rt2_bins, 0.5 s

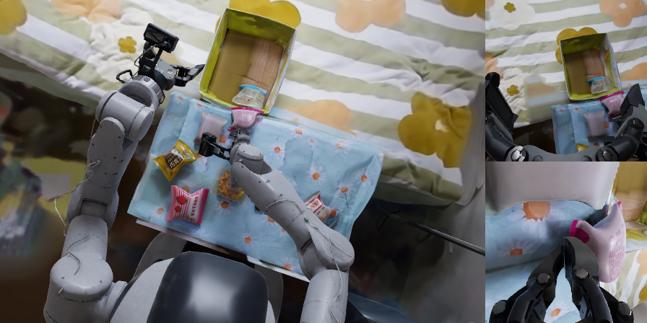R 458 77 19, 39 26 -88, 90 8 42, 0. L 560 256 379, 81 -11 -57, -14 -99 -1, 121. Camera 285 -3 1450, 7 3 -100, 32 -95 0

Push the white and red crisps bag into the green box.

0 180 138 127 145 102 106 255 128 128 128 128 128 128 0
